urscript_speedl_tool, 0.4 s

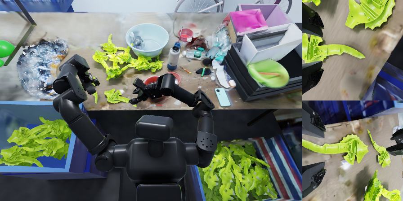R -124 996 591, -68 69 23, 32 0 95, 57. L -422 982 662, -11 97 20, -87 0 -50, 57. Camera 1073, 2 87 49, 100 -2 0

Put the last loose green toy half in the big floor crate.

speedl(in_tool([0.004, -0.003, 0.017, 0.02, -0.04, -0.03]), a=5) # right
rq_move(80) # right
speedl(in_tool([-0.004, -0.004, 0.009, -0.01, 0.00, -0.02]), a=5) # left
rq_move(82) # left
